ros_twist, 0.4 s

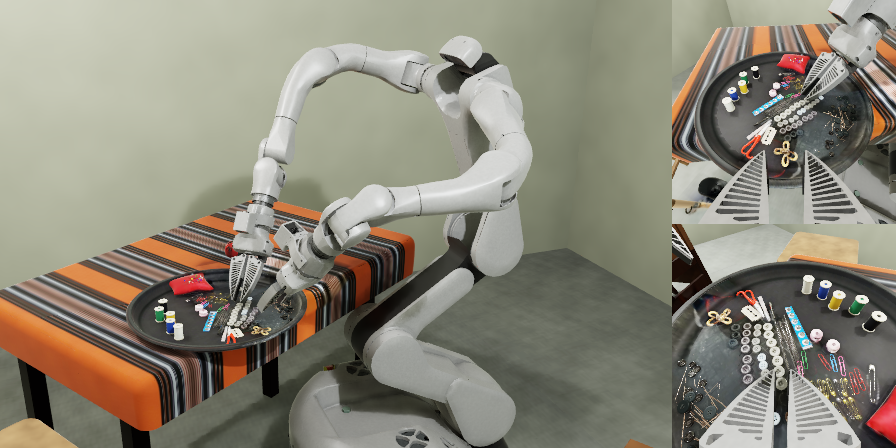R 632 44 28, 39 45 -80, 76 -65 0, 15. L 603 250 101, 29 -60 -74, -90 -44 0, 47. Camera 985 1677 826, -33 -88 -34, -94 35 0

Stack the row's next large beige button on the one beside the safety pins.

right_twist: {linear: {x: 0.000, y: 0.001, z: -0.007}, angular: {x: 0.00, y: 0.00, z: 0.00}}
right_gripper: {position: 0.015}
left_twist: {linear: {x: 0.000, y: 0.000, z: 0.000}, angular: {x: 0.00, y: 0.00, z: 0.00}}
left_gripper: {position: 0.048}
